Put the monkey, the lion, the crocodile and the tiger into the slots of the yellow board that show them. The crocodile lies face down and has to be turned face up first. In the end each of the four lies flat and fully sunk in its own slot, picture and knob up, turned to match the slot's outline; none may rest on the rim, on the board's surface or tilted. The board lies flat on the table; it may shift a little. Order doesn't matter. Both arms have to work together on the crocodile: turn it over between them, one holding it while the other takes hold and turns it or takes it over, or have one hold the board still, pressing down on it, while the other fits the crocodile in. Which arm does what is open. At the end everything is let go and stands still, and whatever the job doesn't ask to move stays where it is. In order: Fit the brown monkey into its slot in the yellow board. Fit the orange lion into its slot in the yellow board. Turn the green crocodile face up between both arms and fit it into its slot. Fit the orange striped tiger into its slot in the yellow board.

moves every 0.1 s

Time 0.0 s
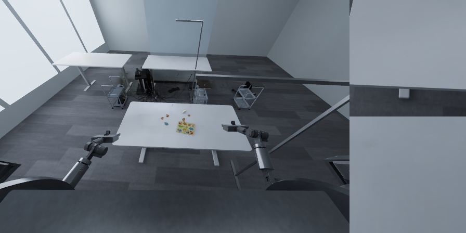C547 R629706413501568573600500500096e635666277 L368719394501568574600497501096e365668256 E500548

R496496495499498500500 L507498498500501500460 B500500503
R492492489499495499500 L513495495500503500460
R484484478497489497500 L528489490500506500470
R476477467495485497500 L541484485500509501481
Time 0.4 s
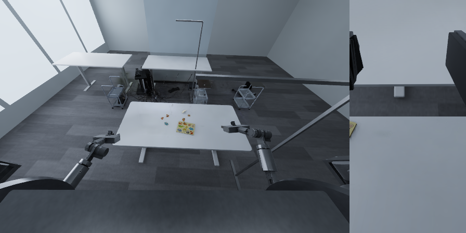C547 R623700405493571570599498512096e638665275 L377715390506568574600497494044e366668254 E500548

R472469462495482496500 L551481482500511501494
R469464459495480496500 L557479480499511500500
R468460462495479496500 L558476481499512500500
R468457465494479495500 L558474482500512501500
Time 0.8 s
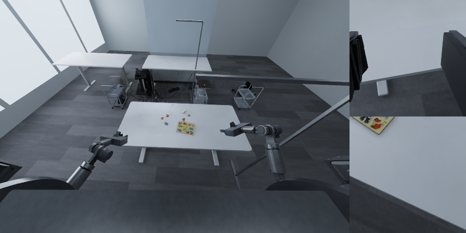C547 R609684387477578558590495543096e646664277 L402705382518569571597498477041e369668251 E500548

R469453470495480496500 L557474484500512501500
R469450474496480496500 L557473485500512500500
R469448477495479496500 L557469488501512500500
R469446480495479496500 L557468489500512500500
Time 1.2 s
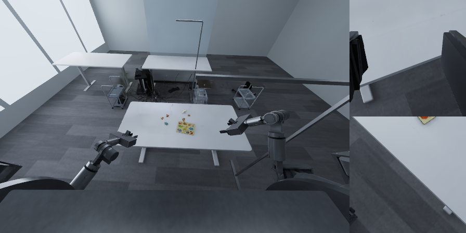C547 R595662374466585540571496570096e645657297 L427693375530569566591499459041e376668255 E500548

R470443484495480496500 L556467491500512500500
R470442487495480497500 L556466493501512501500
R473447490496482497500 L556464494500512501500
R476452492497483497500 L555462496500512500500
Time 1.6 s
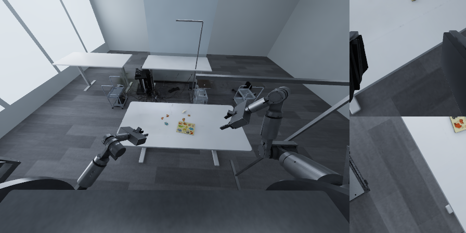C547 R583639367462590522547499588096e633644322 L452678371541570558582500443041e387667267 E500548

R483466494498488499500 L554461498501512500500
R489480497499494499500e496481519 L554461499500512500500
R495492499500497499500e505490510 L553460500500512500500
L553458501501512500500
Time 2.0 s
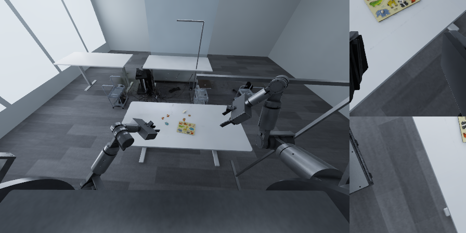C547 R579632366461591517539500592096e630636331 L476662370551571549570500428041e401661283 E500548

L547462501501510500500
L542466501500509500500
L529477501500507500500
Re509497502 L516485502501504500500e502490520
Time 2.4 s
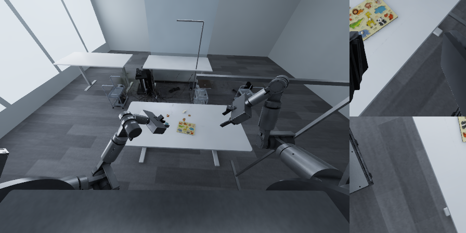C547 R578632365461591517539500592096e630636331 L491650370557571543561500420041e412654294 E500548

Re509497502 L507494500e496495513
hold
hold
hold
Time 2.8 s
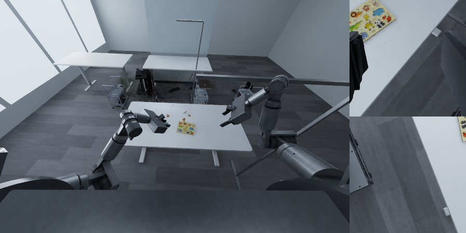C547 R579632366461591517539499592096e632635331 L492649370557571542560500420041e411653297 E500548

hold
hold
hold
hold
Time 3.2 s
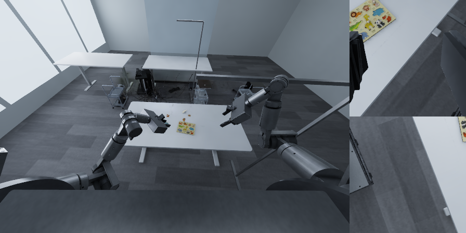C547 R579632366461591517539499592096e632636331 L492649370557571542560500420041e411653297 E500548

hold
R500507500e500507500 L500507500e501507500
R500514500e500514500 L500514500e501514500
R500517500e500517500 L500518500e500517500
R500517500e500517500 L500517500e500517500
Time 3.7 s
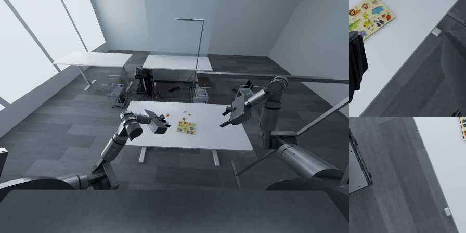C547 R579633366461591517539500592096e632636330 L492650370557571542560500420041e411654296 E500548

R500517499e499518503 L500517500e503519503
R500519500e499520503 L501518501e502521502
R500518500e500518501 L500518500e501519501
R500517500e500517501 L500517500e500518500
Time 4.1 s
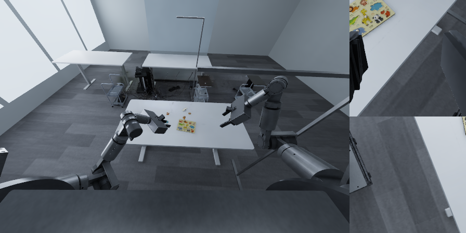C547 R579633366461591517539500592096e632636330 L492650371557571542560500420041e411654296 E500548

R500517500e500517504 L499517500e502519503
R500518500e500519503 L500518500e502521502
R500518500e500518501 L500518500e501519501
R500518500e500518500 L500517500e500518500
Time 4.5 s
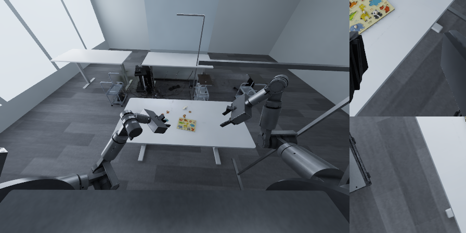C547 R579632365461591517539500592096e632635331 L492649370557571542560500420041e411653297 E500548

R500518500e500518500 L500517500e501517500
R500518500e500517500 L500517500e500518500
R500516499e499518504 L500517500e502520503
R500518500e499519504 L500518501e502521503
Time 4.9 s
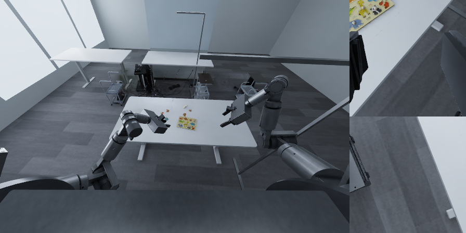C547 R579632365461591517539500592096e632635331 L492649370557571542560500420041e411653297 E500548

R500518500e500518502 L500518500e501519501
R500518500e500518500 L500518500e500518500
R500517500e499518504 L500517500e502519502
R500518500e500519503 L500518500e502521502
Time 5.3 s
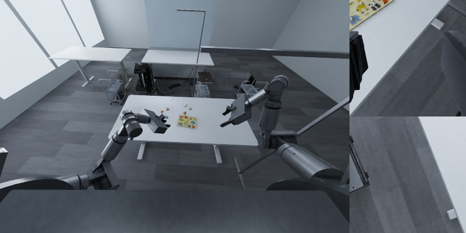C547 R579632365461591517539500592096e632635331 L492649370557571542560500420041e411653297 E500548

R500518500e500518502 L500518500e501519501
R500518500e500518500 L500517500e500518500
R500518500e500517500 L500517500e500517500
R500517500e500517500 L500517500e500517500
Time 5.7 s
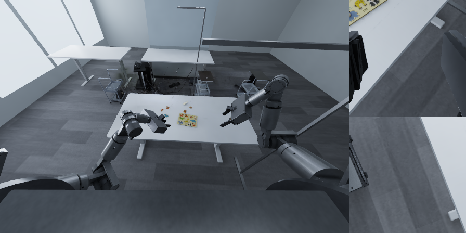C547 R579632366461591517539500592096e632636331 L492649370557571543560500420041e411653297 E500548

R500518500e500517500 L500518500e500518500
R500517500e500518504 L500518500e502520502
R500518500e499519504 L500518500e502521503
R500518500e499518502 L500517500e501519501
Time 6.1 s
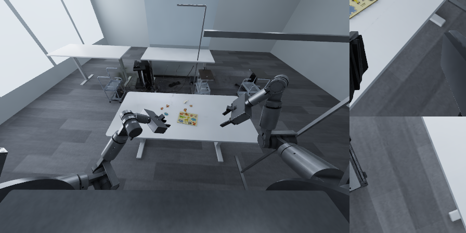C547 R579633366461591517539500592096e632636331 L492650370557570543560500420041e411654297 E500548

R500518500e500518500 L500517500e500518500
R500516500e500517504 L500517500e502519502
R500518500e500519503 L500518501e502521502
R500518500e500518501 L500518500e500519501
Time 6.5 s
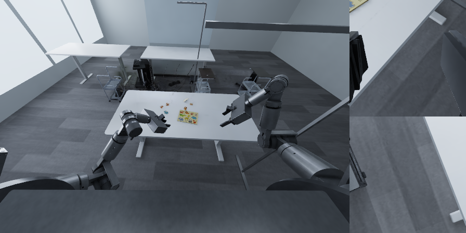C547 R579632366461591517539500592096e632635331 L492649370557571542560500420040e411653297 E500548

R500518500e500518500 L500518500e500518500
R500518500e500518500 L500518500e500517500
R500517500e500517500 L500517500e500517500
R500516499e499517504 L500517500e502519503
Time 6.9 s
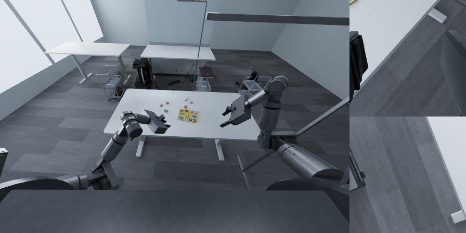C547 R579632365461591517539500592096e632636330 L492650370557571542560500420040e411653296 E500548

R500518500e500519503 L500518500e502521502
R500519501e500519501 L500518500e501519501
R500518500e500518500 L500517500e500518500
R500518500e500517500 L500517500e500517500
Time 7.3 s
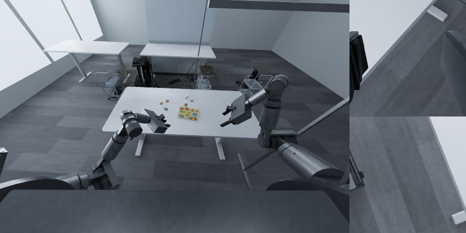C547 R579632366461591517539500592096e632635331 L492649370557571542560500420040e411653297 E500548

R500518500e500517500 L500518500e500517500
R500517500e500517500 L500518500e500518500
R500516500e499517504 L500517500e503520503
R500518500e499519503 L500518500e503521503
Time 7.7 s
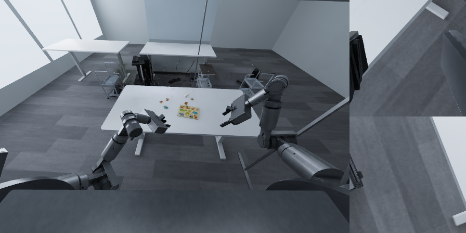C547 R579632366461591517539500592096e632635331 L492649370557571542560500420040e411653297 E500548

R500518500e500519501 L500518500e501519501
R500518500e500518500 L500517500e500518501
R500517499e500518503 L499517500e502519503
R499518500e500519503 L500518501e502521502
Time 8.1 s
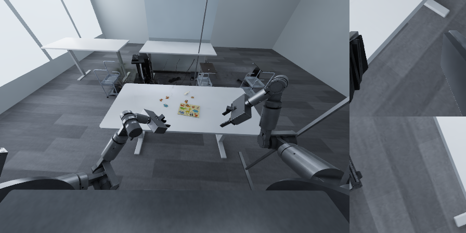C547 R579632365461591517539500592096e632635331 L492649370557571542560500420040e411653297 E500548

R500518500e500518501 L501517500e501519501
R500518500e500518500 L500517500e501518500
R500518500e500518500 L500518500e500518500
R500518500e500518500 L500518500e500518500
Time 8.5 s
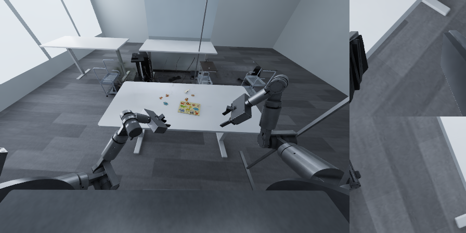C547 R578632365461591517539500592096e632635331 L492649370557571542560500420040e411653297 E500548

R500518500e500517500 L500518500e500517500
R500517500e500517500 L500517500e500517500
R500516500e499517504 L500517500e502519503
R500512500e500513503 L500512500e502515502
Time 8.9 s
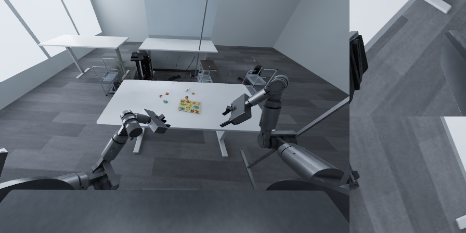C547 R579632366461591517539500592096e632635331 L492649370557571542560500420040e411653297 E500548

R500506500e500507501 L500506500e501507501
R500503500e500503501 L500503500e501504501
R500503500e500504501 L500503500e501504501
R500503500e500504502 L500503500e502505502
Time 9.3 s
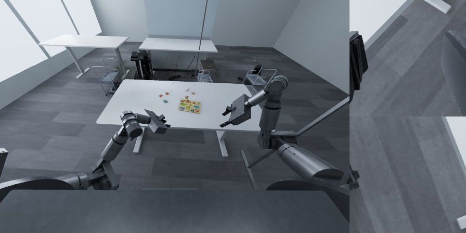C547 R579633365461591517539500592096e632636330 L492650370557570542560500420040e411653296 E500548

R500503500e500504503 L500503500e502505502
R500503500e500504504 L500503500e502506503
R500503500e499505504 L500503500e502507503
R500504500e500505501 L500504501e501505501
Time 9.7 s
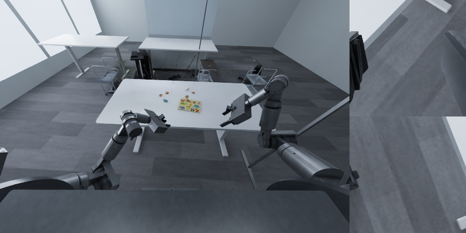C547 R579632366461591517539500592096e632635331 L492649370557571542560500420040e411653297 E500548

R500503500e500503500 L500503500e500503500
R500503500e500504501 L500503500e501504501
R500503500e500504502 L500503500e501505501
R500503500e500504502 L500503500e501505502
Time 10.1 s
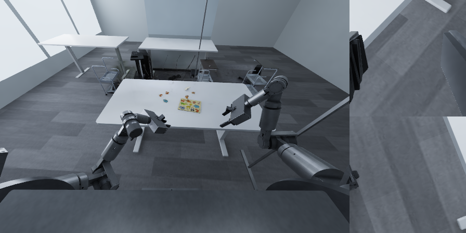C547 R579633365461591517539500592096e632636330 L492650370557570542560500420040e411653296 E500548

R500503500e500504503 L499503500e502506502
R500503500e500504504 L499504500e502507502
R500503500e500504501 L501503500e501504501
Re500501500 Le501501501
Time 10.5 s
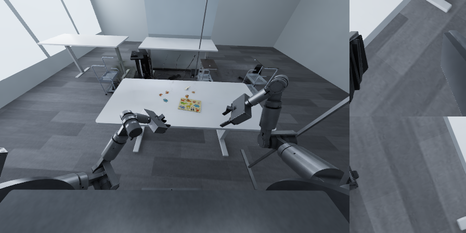C547 R579632365461591517539500592096e632635331 L492649370557571542560500420040e411653297 E500551

Re500501501 Le501501501
Re500501501 Le501501501
Re500501501 Le501501501
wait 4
E500598
E500598
E500551
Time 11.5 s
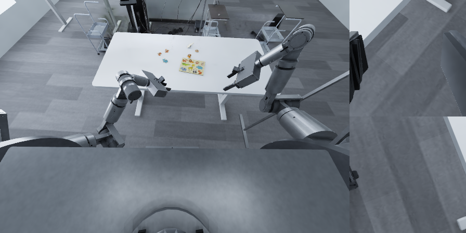C566 R580627365461591517540500592096e633630330 L493644370557571542559500419040e412648298 E500566

E500510
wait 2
B505500501
B510499503
B515499504
B519498504
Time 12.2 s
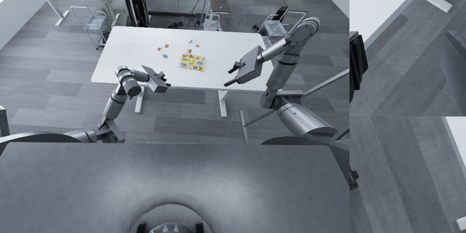C566 R580627365461591517540500592096e633630330 L493644370557571542559500419040e412648298 E500568

B520498504
B521497504
B521496505
B522496505
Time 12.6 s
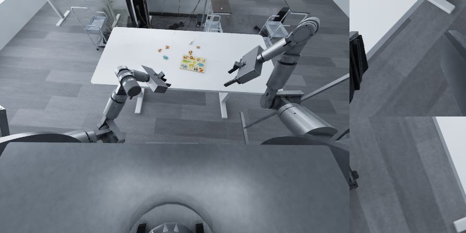C566 R580627365461591517540500592096e633630330 L493644370557571542559500419040e411648298 E500568

B522496505
B522496505
B522496505
B522496505
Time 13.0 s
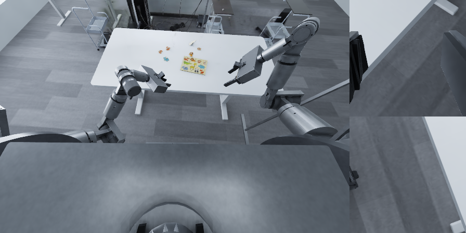C566 R580627365461591517540500592096e633630330 L493644370557571542559500419040e412648298 E500568

B522496505
B521496505
B521496505
B521496505
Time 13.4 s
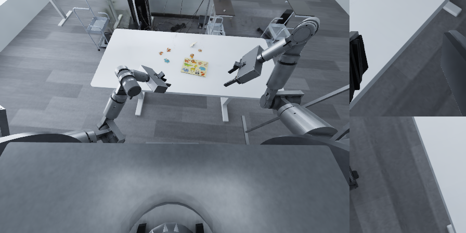C566 R580627365461591517540500592096e633630330 L493644370557571542559500419040e412648298 E500568

B521496505
B522496505
B522496505
B522496505
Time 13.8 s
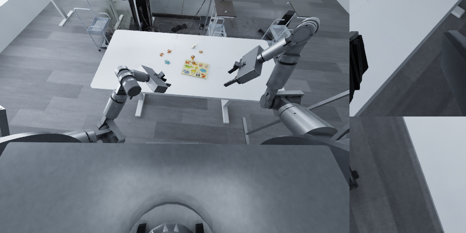C566 R580627365461591517540500592096e633630330 L493644370557571542559500419040e412648298 E500568

B522496505
B522496505
B521496505
B521496505
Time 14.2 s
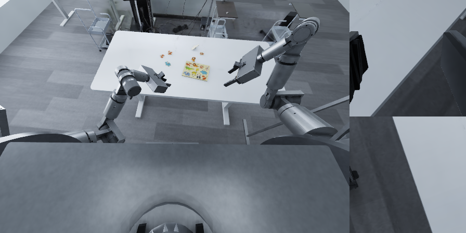C566 R580627365461591517540500592096e633630330 L493644370557571542559500419040e412648298 E500568

B521496505
B522496505
B522496505
B522495505
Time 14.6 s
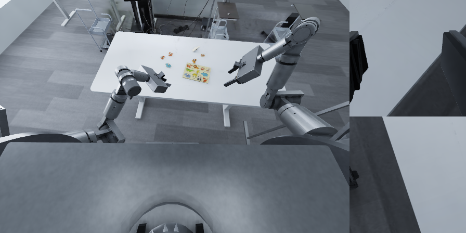C566 R580627365461591517540500592096e633630330 L493644370557571542559500419040e412648298 E500568

B522495505
B522495505
B521496505
B521496505
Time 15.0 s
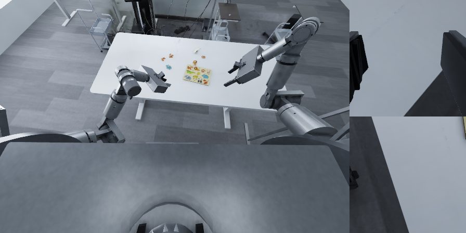C566 R580627365461591517540500592096e633630330 L493644370557571542559500419040e412648298 E500568

B521496505
B521496505
B522496505
B522496505
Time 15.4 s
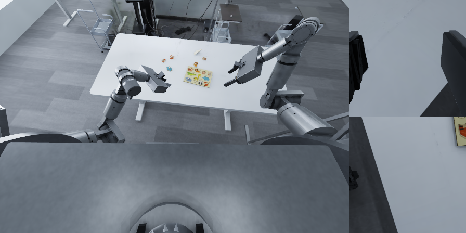C566 R580627365461591517540500592096e633630330 L493644370557571542559500419040e412648298 E500568

B522496505
B522496505
B521496505
B521496505
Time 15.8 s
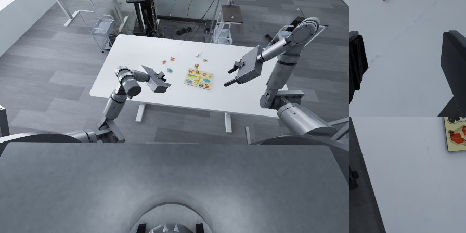C566 R580627365461591517540500592096e633630330 L493644370557571542559500419040e412648298 E500568

B521496505
B521496505
B522496505
B522495505
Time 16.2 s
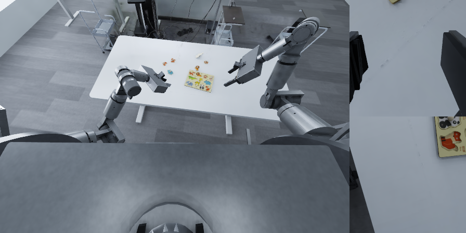C566 R580627365461591517540500592096e633630330 L493644370557571542559500419040e412648298 E500568

B522495505
B522495505
B521496505
B521496505
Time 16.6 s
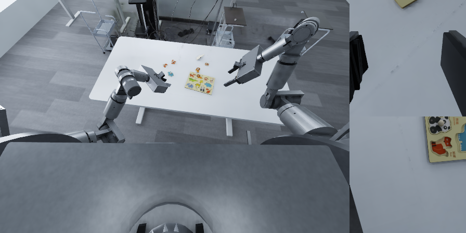C566 R580627365461591517540500592096e633630330 L493644370557571542559500419040e412648298 E500568

B521496505
B521496505
B522496505
B522496505
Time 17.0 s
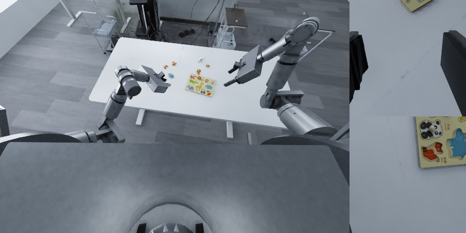C566 R580627365461591517540500592096e633630330 L493644370557571542559500419040e412648298 E500568

B522496505
B522496505
B521496505
B521496505
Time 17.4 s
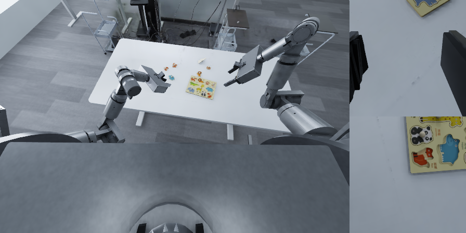C566 R580627365461591517540500592096e633630330 L493644370557571542559500419040e412648298 E500568

B521496505
B521496505
B521496505
B522496505
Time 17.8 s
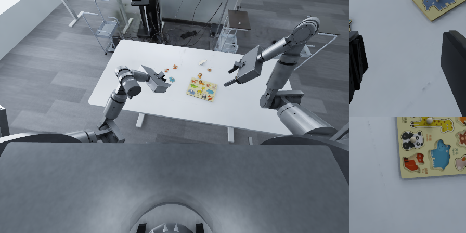C566 R580627365461591517540500592096e633630330 L493644370557571542559500419040e412648298 E500568

B522496505
B522496505
B522496506
B521496505
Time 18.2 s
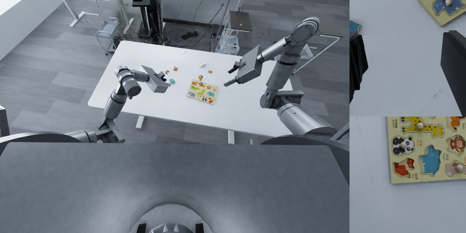C566 R580627365461591517540500592096e633630330 L493644370557571542559500419040e412648298 E500568

B521496505
B521496505
B521496505
B522496505
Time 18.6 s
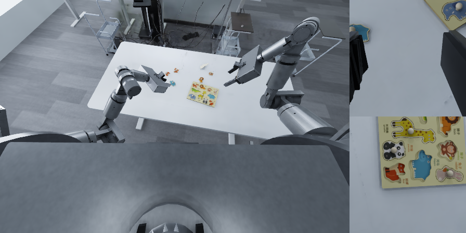C566 R580627365461591517540500592096e633630330 L493644370557571542559500419040e412648298 E500568

B522496505
B522497505
B522497505
B521497505
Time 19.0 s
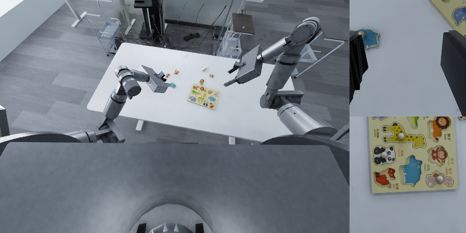C566 R580627365461591517540500592096e633630330 L493644370557571542559500419040e412648298 E500568

B521497505
B521497505
B521497505
B522498505
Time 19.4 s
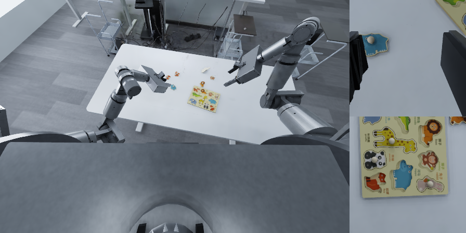C566 R580627365461591517540500592096e633630330 L493644370557571542559500419040e412648298 E500568

B522498505
B522498505
B522498505
B522498505
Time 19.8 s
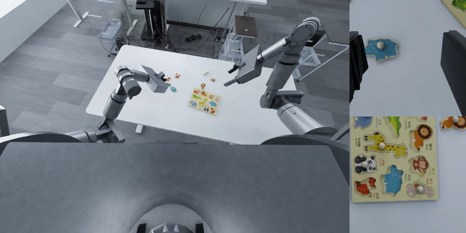C566 R580627365461591517540500592096e633630330 L493644370557571542559500419040e412648298 E500568

B522499506
B522499505
B522499505
B522499505
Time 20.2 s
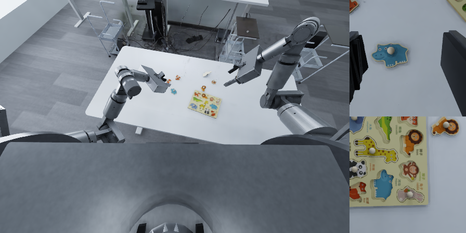C566 R580627365461591517540500592096e633630330 L493644370557571542559500419040e412648298 E500568

B522499505
B522499505
B522500505
B522500505
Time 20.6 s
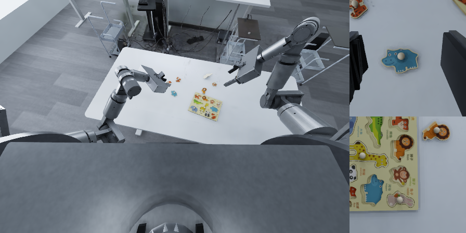C566 R580627365461591517540500592096e633630330 L493644370557571542559500419040e412648298 E500568

B522500505
B522500505
B522499505
B522499505
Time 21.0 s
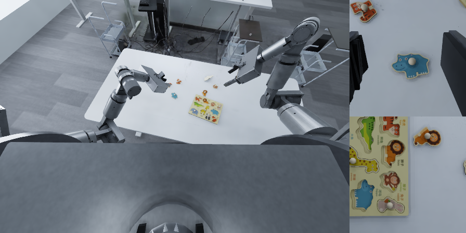C566 R580627365461591517540500592096e633630330 L493644370557571542559500419040e412648298 E500568

B522499505
B522499505
B522499505
B522500505
